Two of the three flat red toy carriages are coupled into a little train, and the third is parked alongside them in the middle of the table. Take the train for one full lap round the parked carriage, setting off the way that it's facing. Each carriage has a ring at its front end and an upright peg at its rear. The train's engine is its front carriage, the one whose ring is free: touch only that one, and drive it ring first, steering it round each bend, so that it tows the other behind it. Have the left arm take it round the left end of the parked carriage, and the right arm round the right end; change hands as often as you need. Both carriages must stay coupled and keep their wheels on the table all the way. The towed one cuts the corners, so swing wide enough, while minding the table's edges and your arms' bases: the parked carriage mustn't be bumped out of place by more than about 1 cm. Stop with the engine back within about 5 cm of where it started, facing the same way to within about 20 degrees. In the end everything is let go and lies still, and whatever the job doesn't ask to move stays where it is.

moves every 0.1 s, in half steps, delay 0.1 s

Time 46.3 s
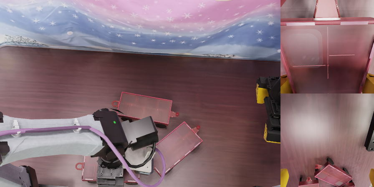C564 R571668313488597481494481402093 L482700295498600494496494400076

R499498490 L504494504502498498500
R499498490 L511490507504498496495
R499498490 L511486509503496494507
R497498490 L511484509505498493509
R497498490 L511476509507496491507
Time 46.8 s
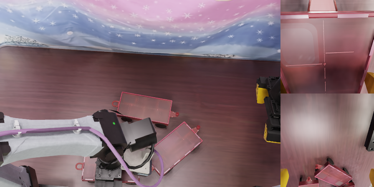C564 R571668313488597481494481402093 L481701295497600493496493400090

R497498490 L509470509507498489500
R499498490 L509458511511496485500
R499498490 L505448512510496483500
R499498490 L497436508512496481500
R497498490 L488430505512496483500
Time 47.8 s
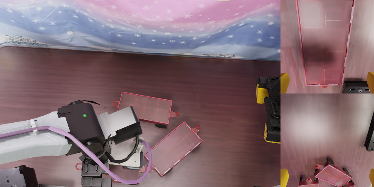C564 R571668313488597481494481402093 L476685296506600496502496400093

R497498490 L420402562499434494500
R499498490 L414424565498428496500
R499498490 L416434567496426496500
R499498490 L416442570498426496500
R497498490 L417446572500426496500
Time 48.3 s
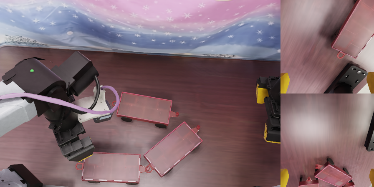C564 R571668313488597481494481402093 L459672311510599497549493413093

R497498490 L422456568498434498500
R499498490 L428462565498442498500
R499498490 L447468551500458500500
R499498490 L462470542504470500500
R497498490 L480472524506484499500
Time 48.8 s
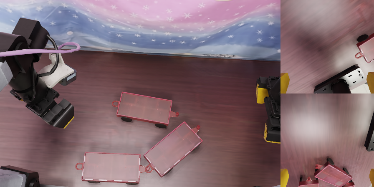C564 R571668313488597481494481402093 L444669324511599497581489442093

R497498490 L489472515506490499500
R497498490 L495474509506494499500
R499498490 L497474508506496501500
R499498490 L497474508506496501500
R499498490 L495474509506496501500
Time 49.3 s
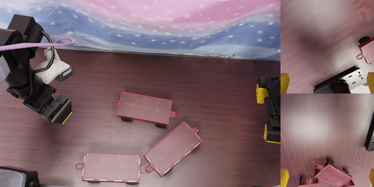C564 R571668313488597481494481402093 L443668325512599497582489444093

R497498490 L497480508506496501500
R497498490 L494490503
R499498490 L496496498
R499498490 L496496500
R499498490 L496496502
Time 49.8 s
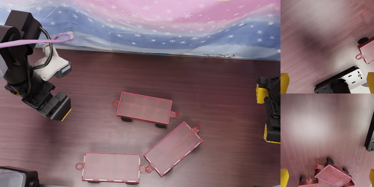C564 R571668313488597481494481402093 L443666326512599499583489445093

R497498490 L496496502
R497498490 L496498502
R499498490 L496498500
R499498490 L496498500
R499498490
R497498490
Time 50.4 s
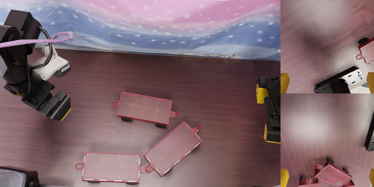C564 R571668313488597481494481402093 L443665326512599499583490445093

R497498490
R497498490
R499498490
R499498490
R499498490
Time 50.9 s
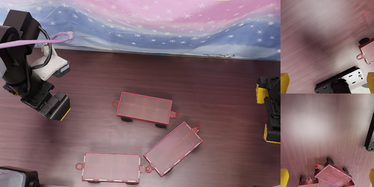C564 R571668313488597481494481402093 L442665326511599500583491445093

R497498490
R497498490
R499498490
R499498490
R499498490
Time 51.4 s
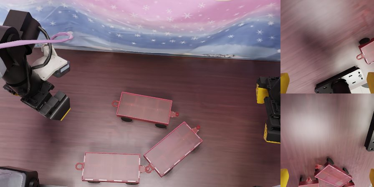C564 R571668313488597481494481402093 L442665326511599500583491445093

R497498490
R497498490
R499498490
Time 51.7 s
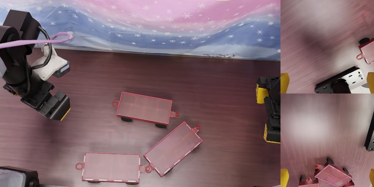C564 R571668313488597481494480402093 L442665326511599500583491445093

done
